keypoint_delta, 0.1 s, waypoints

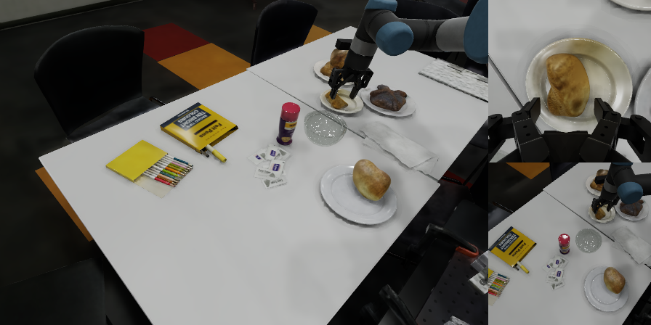R 371 563 902, -8 100 -2, 97 9 25, 66. Camera 608, 5 71 71, 100 -7 0

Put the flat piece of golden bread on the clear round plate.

R500518499500500499500500500
